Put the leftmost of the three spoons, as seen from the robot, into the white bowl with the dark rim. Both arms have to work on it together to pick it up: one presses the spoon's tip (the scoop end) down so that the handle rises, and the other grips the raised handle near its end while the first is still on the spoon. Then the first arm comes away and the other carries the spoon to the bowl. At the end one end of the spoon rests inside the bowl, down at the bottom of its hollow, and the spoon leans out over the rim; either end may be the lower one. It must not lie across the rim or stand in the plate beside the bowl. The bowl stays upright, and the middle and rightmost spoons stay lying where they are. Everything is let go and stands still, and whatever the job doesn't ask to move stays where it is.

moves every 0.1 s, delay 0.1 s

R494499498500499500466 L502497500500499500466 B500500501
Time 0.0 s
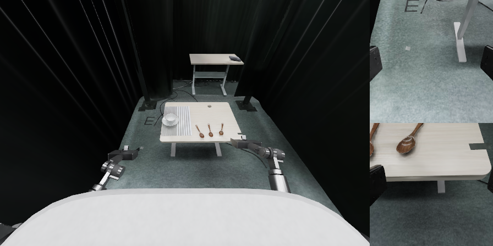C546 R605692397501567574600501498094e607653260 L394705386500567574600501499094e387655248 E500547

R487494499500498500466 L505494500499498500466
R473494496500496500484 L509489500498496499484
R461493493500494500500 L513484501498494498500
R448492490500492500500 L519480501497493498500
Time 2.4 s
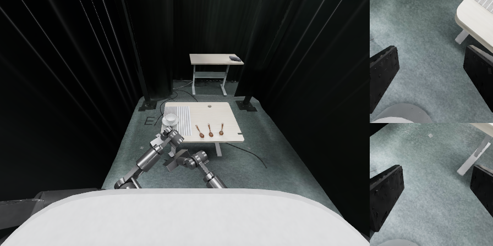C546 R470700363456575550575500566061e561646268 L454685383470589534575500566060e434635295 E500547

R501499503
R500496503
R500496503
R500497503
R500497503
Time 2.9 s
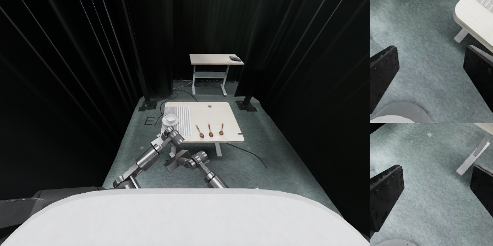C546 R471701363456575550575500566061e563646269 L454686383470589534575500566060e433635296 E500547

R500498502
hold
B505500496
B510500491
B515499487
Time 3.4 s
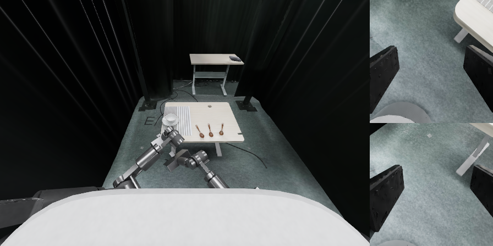C546 R471700364456574550575500566061e563646270 L454686383470589534575500566060e433635298 E500547

B518499486
B519499485
B519499484
B519499484
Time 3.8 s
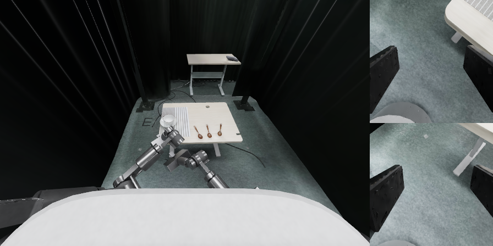C546 R471704357455574550574500567061e564650264 L454690376470589533574500567060e434639290 E500547

B520499483
B520499483
B520499483
B520498483
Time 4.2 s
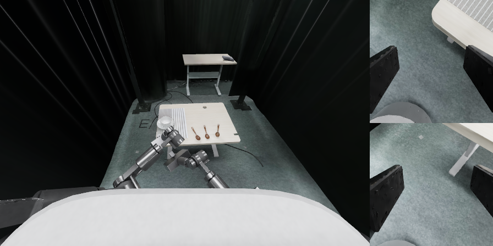C546 R473702360456574550575500566061e566648266 L456688380470589533575500566060e436637293 E500547

B519498483
B519498483
B519499484
B519499483
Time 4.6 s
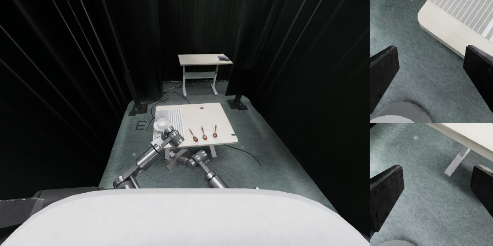C546 R474702357456574550575500566061e566648263 L457687376470589533575500566060e436636290 E500547

B520499483
B520499483
B520499483
B520499484
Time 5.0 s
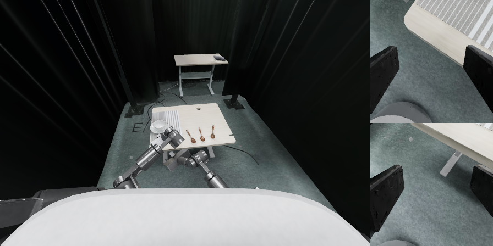C546 R472702361456574551576500565061e563648265 L456688381471589534576500565060e434637294 E500547

B520498484
B519498484
B519498483
B519499483
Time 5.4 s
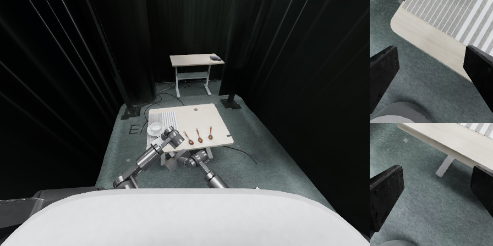C546 R475701356455574550575500567061e568647263 L458687376470589533575500567060e437636289 E500547

B520499483
B520499483
B520499483
B520499483
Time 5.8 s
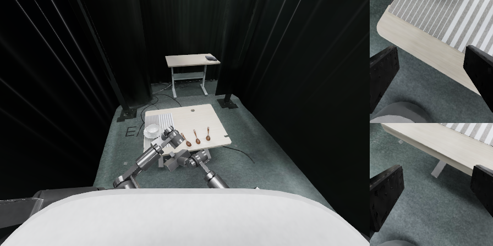C546 R474702360456574550575500566061e567648266 L457687379470589533575500566060e436636292 E500547

B520499483
B520499483
B520499483
B519499484
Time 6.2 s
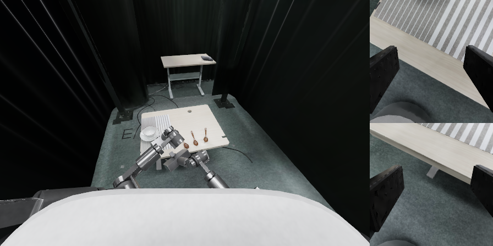C546 R472704359456574550575500566061e564650264 L455689378470589534575500566060e434638292 E500547

B519499484
B519498484
B520498483
B520498483
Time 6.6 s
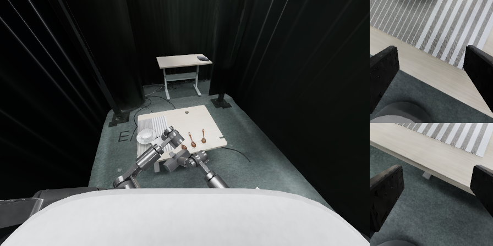C546 R474703359456574550575500566061e565649265 L457688378470589534575500566060e436637292 E500547

B520499483
B520499483
B520499483
B520499483
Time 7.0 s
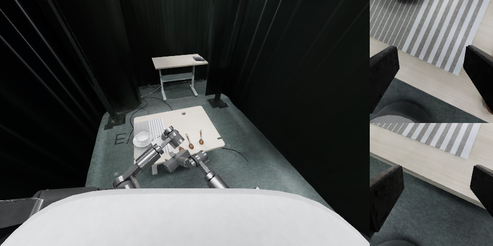C546 R473703364455574550575500567061e565649271 L456688384470589533575500567060e435637297 E500547

B520499483
B519499483
B519499484
B519499484
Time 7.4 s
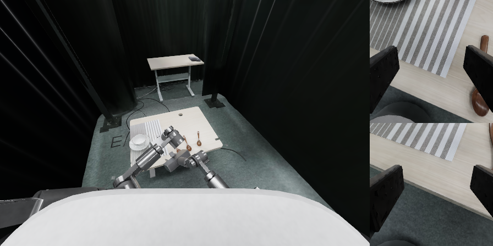C546 R473704357456574550575500566061e566650264 L456690377470589533575500566060e435639290 E500547

B520499483
B520499483
B520499483
B520499483
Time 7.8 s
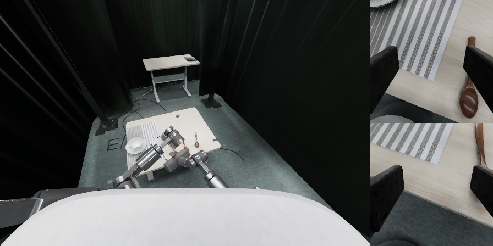C546 R473704357456574550575500566061e566650263 L456689376470589533575500566060e435638290 E500547

B520499483
B520499483
B520499483
B520499483
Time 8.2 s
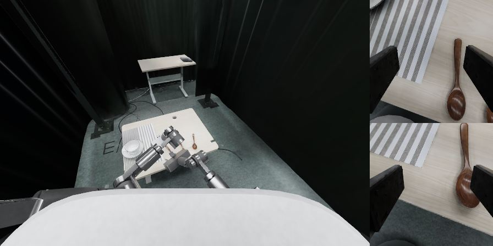C546 R472703358456574550575500566061e564650265 L455689378470589533575500566060e434638291 E500547

B519499484
B519499484
B519499484
B515499488
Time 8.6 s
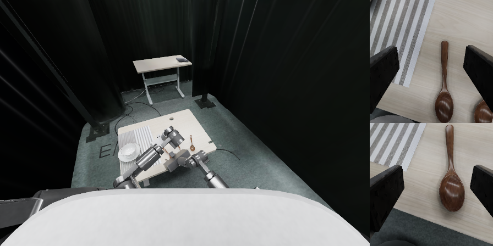C546 R471705358455574550574500567061e564651264 L454691377470589533574500567060e434640290 E500547

B510500492
B505500495
hold
hold
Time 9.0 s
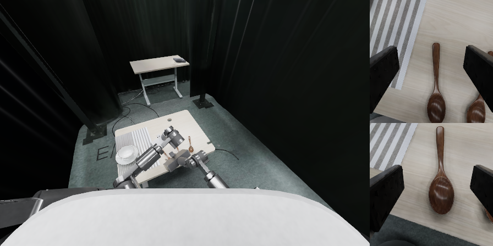C546 R470702355455574549574500567061e563648262 L453688374470589533574500567060e433637287 E500547

hold
hold
hold
R504503499500499500460 L501504500500500500481
R507506499500500500460 L502507501500500500481
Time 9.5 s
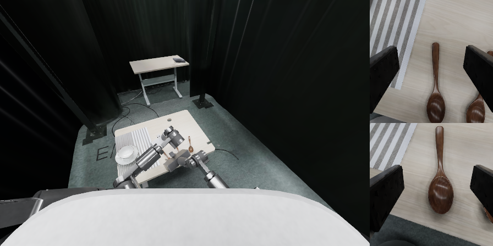C546 R470703355455574549574500568042e564649262 L452688374470589533574500567048e432637288 E500547

R508512499500500499470 L503511501500500500493e489498509
R507516498500500499486e512503504 L504515501e485498512
R505519499500501500494e511502505 L502516502
R503521500 L504515502
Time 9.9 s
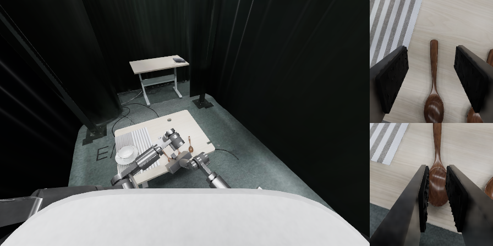C546 R473709354455575550574500567014e567650262 L454694375469589533574500567042e429636290 E500547

R501516501 L504512501e491497509
R500512500 L503510501e487496512
R500506500 L499505502
hold
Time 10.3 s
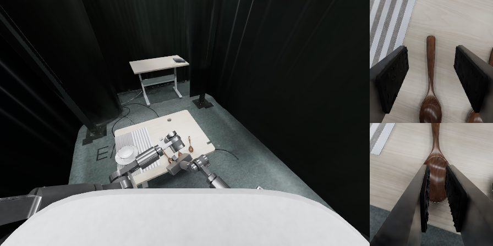C546 R473714354456575550575500567013e568650263 L455698375469589533574501567042e426636293 E500547

hold
hold
R499503500
R499506500
R500509500
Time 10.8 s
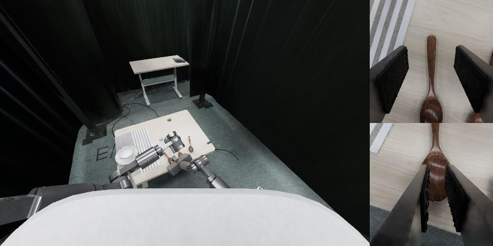C546 R473716354456575550575500567013e568650263 L455698375469589533574501567042e426635293 E500547

R499510501
R500510501
R500509500e504499507
R500508500e505499508
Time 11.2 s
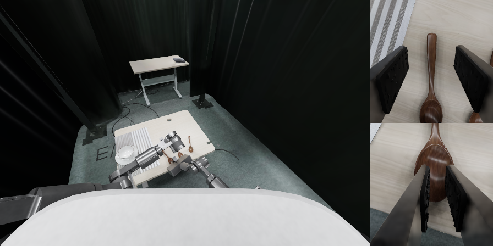C546 R472720354455574550574500567013e568650264 L455698375469589533574501567042e426635293 E500547

R500506501
R500503500
hold
hold
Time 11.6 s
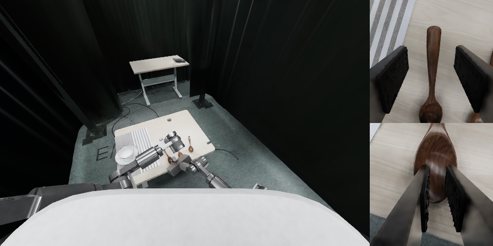C546 R472720355455574550574500567013e569649266 L455698375469589533574501567042e426635293 E500547

hold
L499503503500500501500
L497506505
L495511508499500502494
L493514510498500502494e493488518
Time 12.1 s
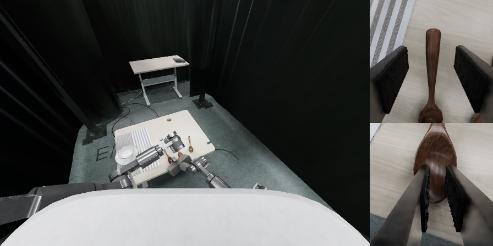C546 R472720355455574550574500567013e569649266 L454701377468589533574502567039e426634295 E500547

L493515509498500502492e492487519
L492515509498501502494
L494513506499501502492
L495510504499500502493
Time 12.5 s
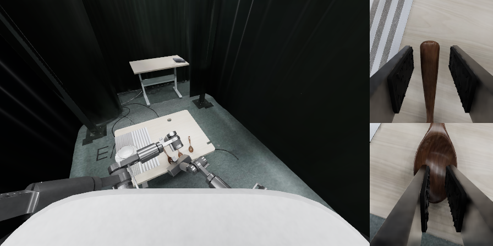C546 R472720355455574550574500567013e569649266 L451707380465589530574506567029e425630300 E500547

L498505502499500501482
L501500501500500500484
L500500500500500500494
L500500500500500500494
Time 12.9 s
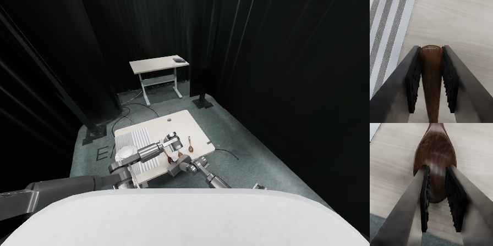C546 R472720355455574550574500567013e569649266 L449709381464588530574508567017e425629301 E500547

L500500500500500500494
L499500500500500500504
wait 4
R501492501
R502483501
R510473502
R517467503
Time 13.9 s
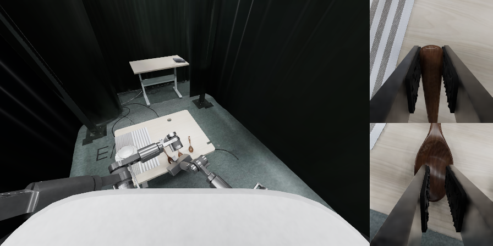C546 R474714355455574550574500567013e571650266 L450709381464588530574507567017e425629301 E500547

R526470505 L499488501
R531474506 L497477502501500500500e487499506
R536480507e531504506 L484462502502501500500e473504505
R537484507e532503506 L471451500502502500500
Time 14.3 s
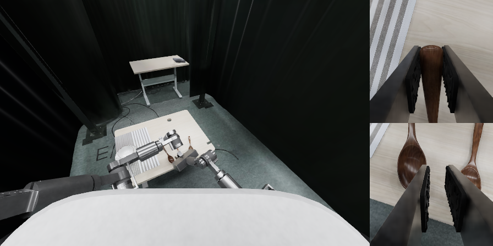C546 R486703357455574550574500567013e580652266 L448699381466588531575506566017e419630301 E500547

R531490506 L457454496503501500500
R522492505 L449461493503501500500
R511496502 L441470490502501500500
R503499501 L438476488502501500500
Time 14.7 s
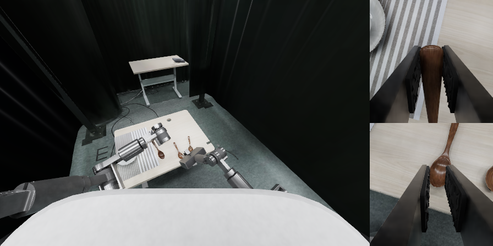C546 R496700359456575550575500566013e588653267 L428681380467587536576502565017e401634299 E500547

L437483487502501501500e451513480
L438487487503501501500e453512477
L453493489
L467496492
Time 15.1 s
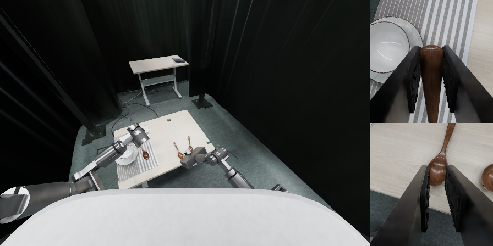C546 R496700359456575550575500567013e589653267 L403675374466585539577501564017e383638293 E500547

L484498496
L495500499
hold
hold
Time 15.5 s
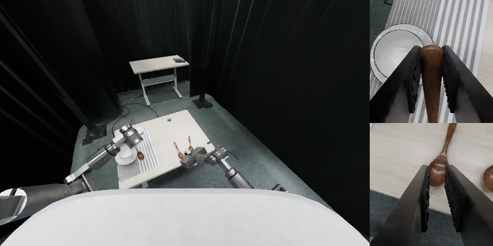C546 R496700359456575550575500567013e589653267 L401674373466585540577501564017e377638291 E500547

hold
L489500505
L478500511
L461500520501500500500
L449501526
L443506527
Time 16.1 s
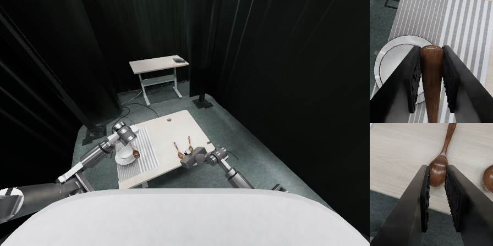C546 R496700359456575550575500566013e589653267 L386676380467585540577500563017e369635291 E500547

L444510527
L452524522
L459537518e489501490
L477541509e500508488
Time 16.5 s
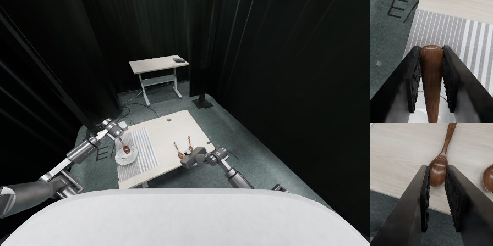C546 R496700359456575550575500567013e589653267 L365685391466585540577501563017e360632289 E500547

L493540501
L501528498
L501517498
L501510499
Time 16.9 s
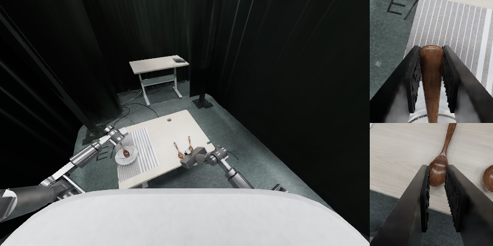C546 R496700359456575550575500567013e589653267 L363698390466585540577501564017e360634286 E500547

L501507499
L500503499
hold
hold
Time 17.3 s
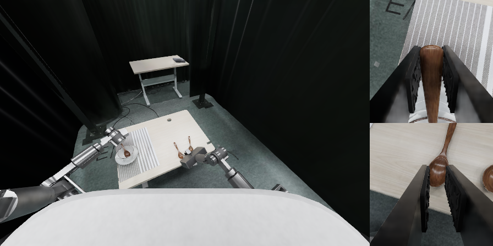C546 R496700359456575550575500567013e589653267 L363699390466585540577501563017e361635286 E500547

hold
L500500500500500499514
L500500500500501499513
L500500500500501500505
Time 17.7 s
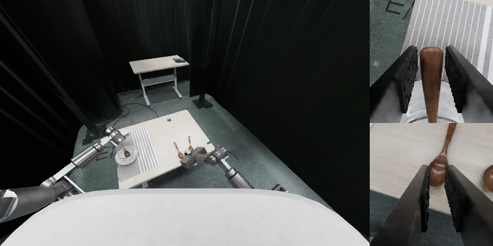C546 R496700359456575550575500567013e589653267 L364699390467585540578500563030e361635286 E500547

hold
hold
hold
L504491497500500500525
L507482492500500500525
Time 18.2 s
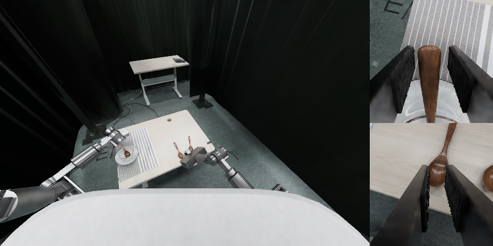C546 R496700359456575550575500567013e589653267 L365698390467585540578500563046e361635286 E500547

L509472489500500500508
L510465486
L510462487
L509462488
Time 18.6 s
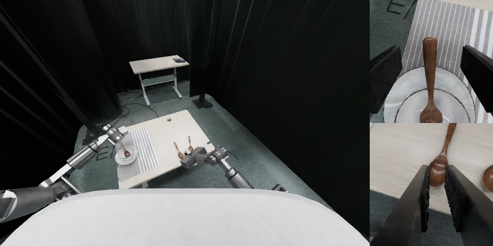C546 R496700359456575550575500567013e589653267 L369685384467586540577500563055e360634286 E500547

L507468491
L505474494
L502487497e504501501
L501496500e504503499
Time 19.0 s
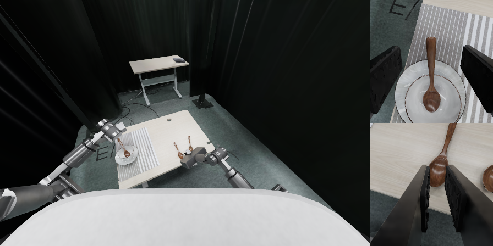C546 R496700359456575550575500567013e589653267 L370673382467585541578500563055e359633287 E500547

hold
hold
hold
hold
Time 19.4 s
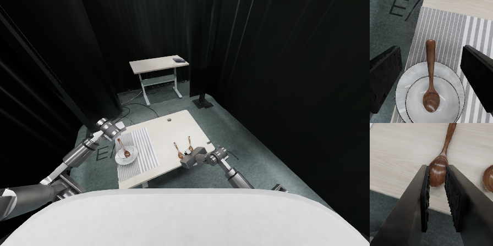C546 R496700359456575550575500567013e589653267 L370673382467585541577500563055e360633287 E500547

hold
hold
hold
hold
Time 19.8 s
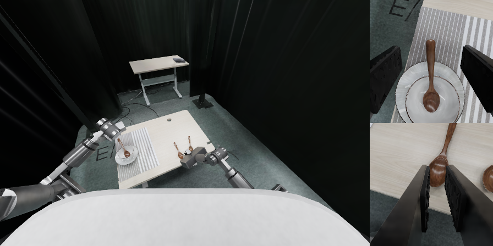C546 R496700359456575550575500567013e589653267 L370673382467585541578500563055e360633287 E500547

hold
hold
hold
hold
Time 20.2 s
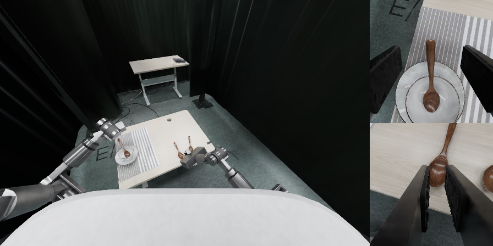C546 R496700359456575550575500567013e589653267 L370673382467585541578500563055e360633287 E500547

hold
hold
hold
hold
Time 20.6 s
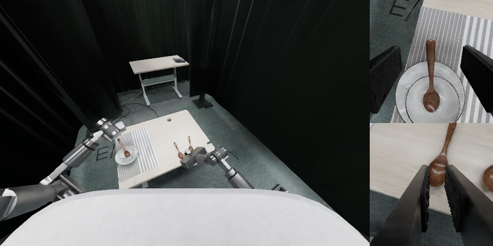C546 R496700359456575550575500567013e589653267 L370673382467585541578500563055e360633287 E500547

done
